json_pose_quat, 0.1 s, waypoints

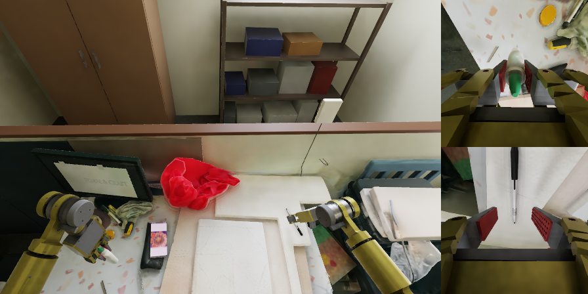R 509 -342 90, 36 12 -92, -33 95 0, 58. L 314 417 159, -1 0 -100, 97 -26 -1, 24. Base. Camera 67 4 983, 70 0 -72, 2 -100 2
{"right": {"position": [0.509, -0.342, 0.090], "rotation": [0.191, -0.162, 0.967, 0.032], "gripper": 0.058}, "left": {"position": [0.314, 0.417, 0.159], "rotation": [0.005, -0.793, -0.609, 0.004], "gripper": 0.024}, "base": [0.000, 0.000, 0.000]}

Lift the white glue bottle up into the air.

{"right": {"position": [0.509, -0.342, 0.089], "rotation": [0.185, -0.165, 0.968, 0.029], "gripper": 0.060}, "left": {"position": [0.314, 0.417, 0.161], "rotation": [0.002, -0.793, -0.609, 0.001], "gripper": 0.018}}
